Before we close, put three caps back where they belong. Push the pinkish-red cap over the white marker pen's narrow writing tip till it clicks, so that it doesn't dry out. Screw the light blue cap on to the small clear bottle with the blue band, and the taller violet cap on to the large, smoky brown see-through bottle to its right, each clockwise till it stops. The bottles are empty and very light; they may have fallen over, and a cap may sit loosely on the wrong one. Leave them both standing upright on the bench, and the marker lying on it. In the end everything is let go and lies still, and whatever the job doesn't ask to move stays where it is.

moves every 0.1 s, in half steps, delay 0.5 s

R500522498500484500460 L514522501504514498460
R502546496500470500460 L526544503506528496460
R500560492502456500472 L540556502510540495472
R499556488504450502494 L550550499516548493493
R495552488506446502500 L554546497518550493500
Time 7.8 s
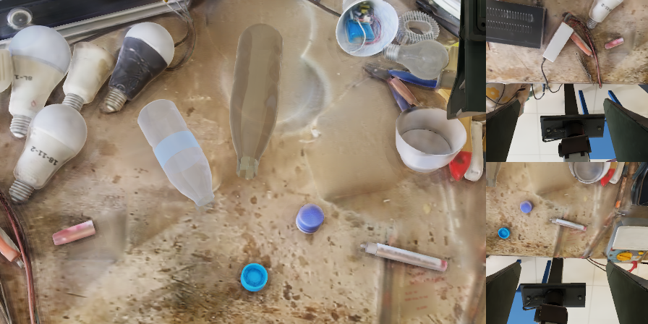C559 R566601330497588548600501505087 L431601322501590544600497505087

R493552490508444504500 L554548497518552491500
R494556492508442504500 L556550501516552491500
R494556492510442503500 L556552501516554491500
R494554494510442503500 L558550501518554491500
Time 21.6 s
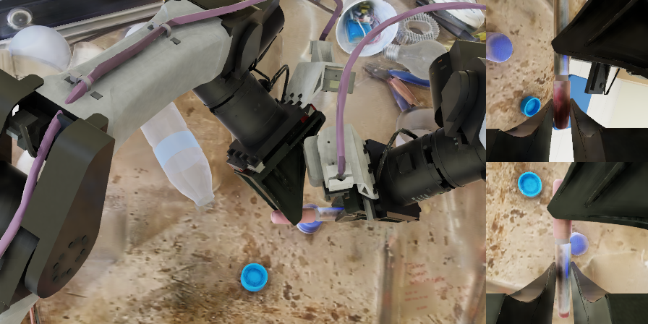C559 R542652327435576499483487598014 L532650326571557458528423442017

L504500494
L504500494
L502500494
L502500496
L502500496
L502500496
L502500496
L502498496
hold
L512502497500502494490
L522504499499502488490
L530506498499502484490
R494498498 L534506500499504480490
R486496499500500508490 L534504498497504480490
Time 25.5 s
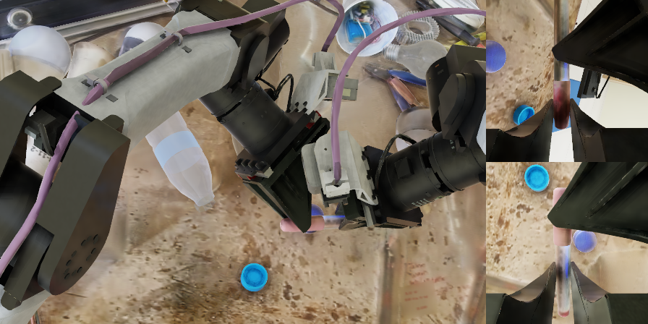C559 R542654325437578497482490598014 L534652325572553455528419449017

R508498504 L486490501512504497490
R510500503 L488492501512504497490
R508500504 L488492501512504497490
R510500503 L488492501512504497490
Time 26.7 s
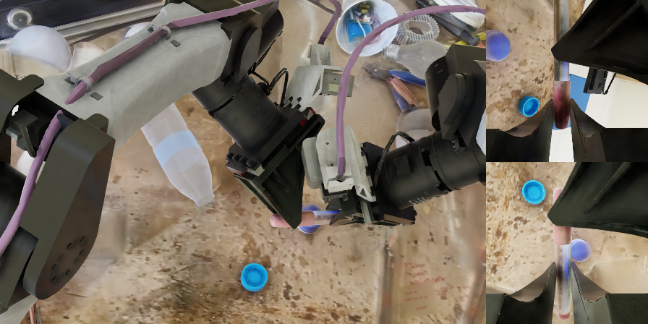C559 R540652326433574497483488598014 L531650325571557458528423443017

R512506499500500492490
R510508499500500492490
R508508500500500494490
R508506500 L498498500498500500530
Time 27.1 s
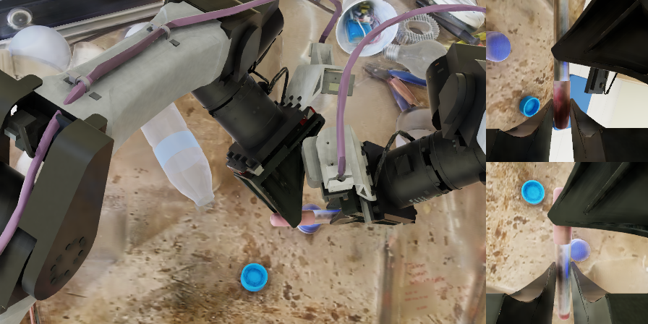C559 R540652326433574498483487598014 L531650326571557459527423442017

R508506498 L500498500498500500530
R506506498 L502498500500500500524
R493502490494500504490 L504500506
R491500490496500506490 L502498506
R489500491496500506490 L502498504
R490500493496500506490 L504498504
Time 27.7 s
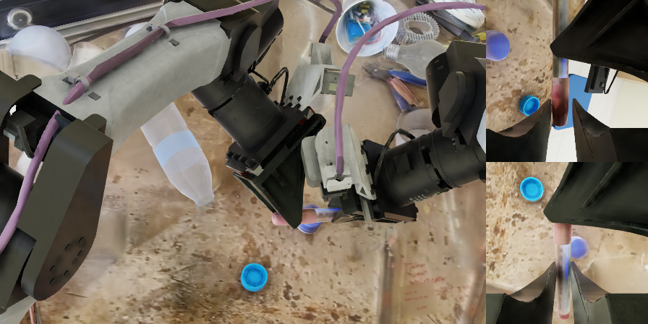C559 R542653327437578499481486597014 L531650325570557457528423443044

R492500492496500506490 L476486509
R492500494496500506490 L451472517
R494502494 L457474518
R496504494 L462476544514488499540
R500504496 L467480550516480507540
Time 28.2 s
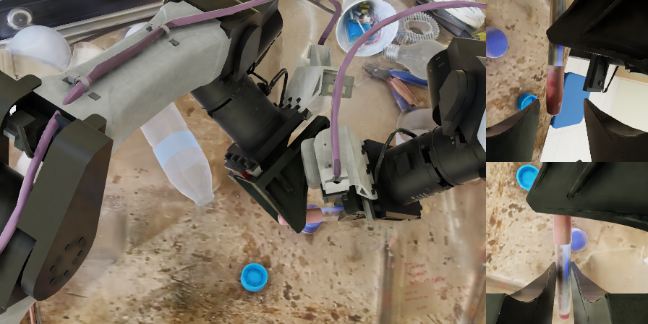C559 R542653327438578499481486597014 L531650325570557457528423443045

R525520487494504494490 L475482551517472515524
R551536479489510487490 L481494553513464521500
R553538479489510485490 L484506535503468520500
R561544477487508481490 L484516531497464524500
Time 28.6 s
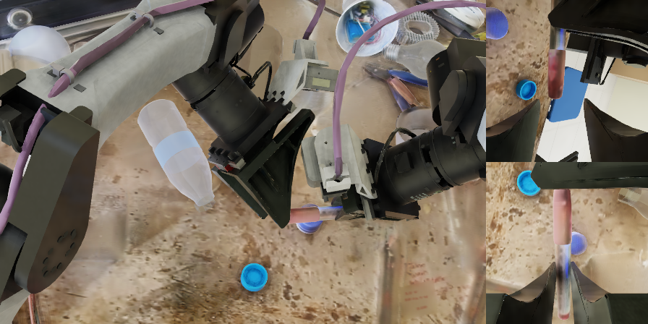C559 R541652327436577499482486597014 L525648326570557457529422444063

R571548476487508477490 L484520539499462526500
R563546477487508479490 L486514535501466522500
R567552474485508477490 L486510537503462522500
R571556474485508477490 L486510543507458524500
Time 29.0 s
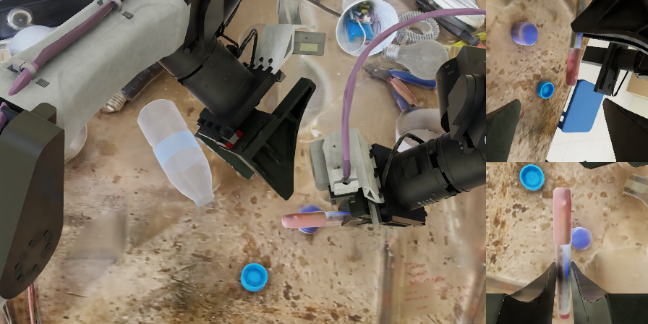C559 R546655325437578499486489598014 L524644335572564474539432439086

R559548479487506481490 L488510533503466520500
R539550484491502484490 L488512535503464522500
R523552489493498488490 L490516543507460524500
R517556487493500490490 L489516555512454527500
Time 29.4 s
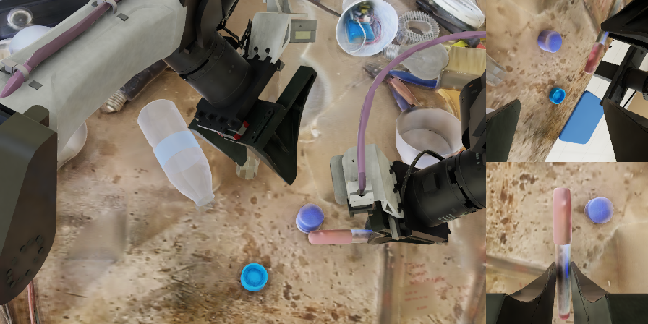C559 R554659322443582498490495599014 L523646341569571487554438443086

R515554487494500492490 L491514555512452529500
R513536489494500494490 L493510558514450529500
R511524489494500494490 L498506566518450527500
R512516491494500494490 L497508554513462519500
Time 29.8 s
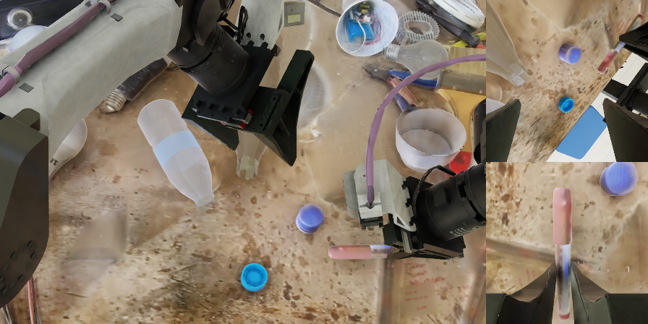C559 R560667321448585497493499600014 L521648349562579505570448452086

R512514493496500494490 L495520550511464519500
R512514493496500494490 L495530548509466520500
R512514491496500494490 L499534548509466520500
R510512493496500494490 L500538536505474518500
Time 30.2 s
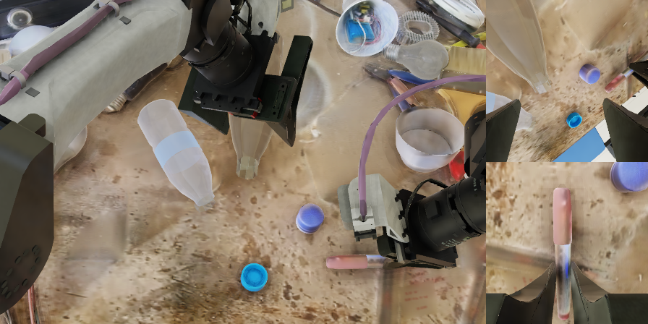C559 R560671320448585497493500600014 L521647355550584520584459463086

R508508496 L498540532503478516500
R504504498 L498536530503478514500
R504504498 L498536530503478514500
R504504498 L498538528501478514500
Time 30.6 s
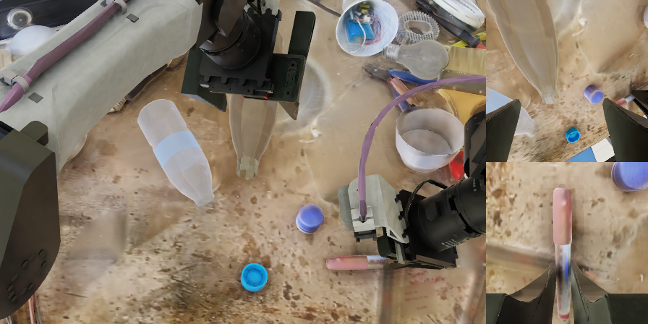C559 R561671320449586496493500600014 L520645360540585533591467473086

R504504498 L497540526501480516500
R504504498 L497540524501480516500
L497538518501484512500
L499536512499488510500
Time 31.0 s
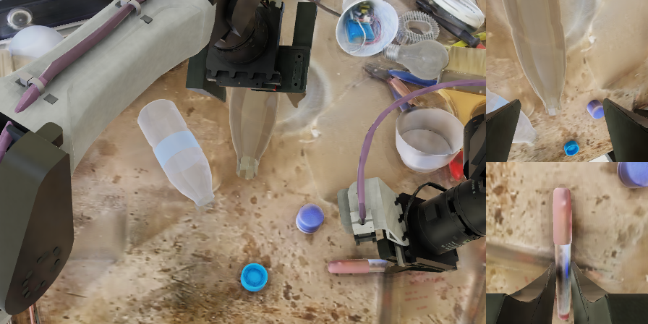C559 R561672319449586495493501600014 L520646364534586539594472480086

L498536508496492508500
L498536508496494508500
L500538506496494506500
L500538506496494506500
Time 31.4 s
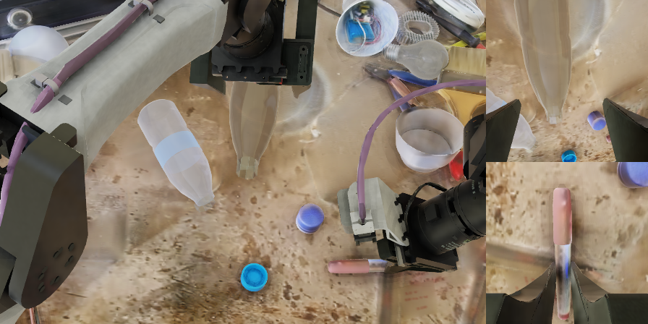C559 R561672319449586496493501600014 L520647367527586543596477487086

L500532504496496506500
L500520502
L500504504
L500494502
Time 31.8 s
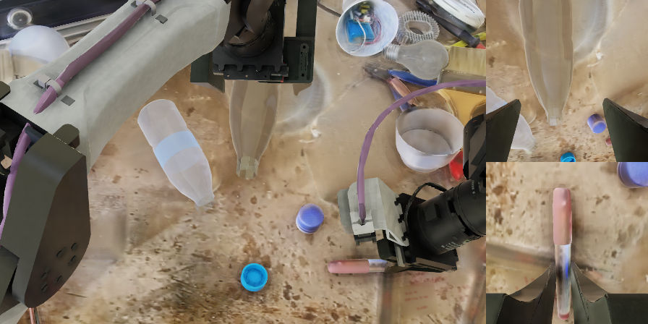C559 R561672319449586496493501600014 L520647368526586544597477488086

L500494502
hold
hold
R502502498498500500532
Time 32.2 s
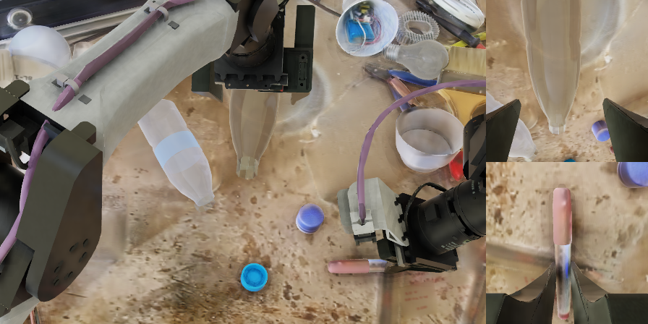C559 R561672319449586496493501600014 L520652368522588542597480490086

R502502498498500500532
R500498500500500500525
R495498512
R495498512506498504500
R495498512506498504500
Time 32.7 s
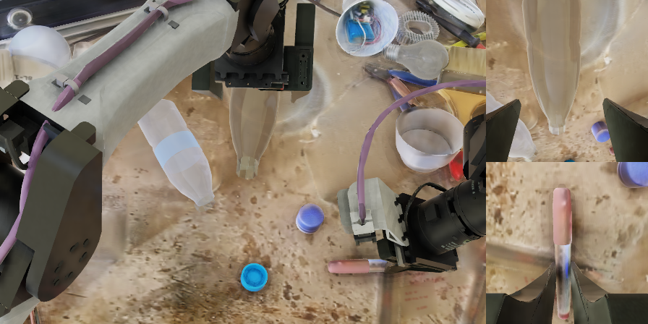C559 R562672319450587495493501600020 L520651368522588543597480490086

R495498512506498502500
R501472512506498502500
R507446512506498504500
R511424519508498502513
R510404536514498501513
R477418553520492495507
R445436563521488489500
R429452556517488489500
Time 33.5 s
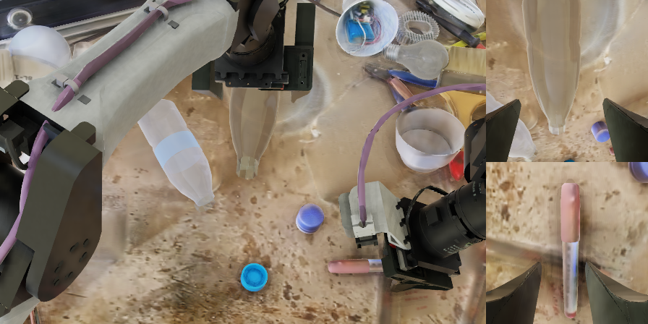C559 R563672316452587490493507600045 L520651368522588543597480490086

R421458554515492487500
R425458552515494487500
R425460550513494487500
R444464539510500493500
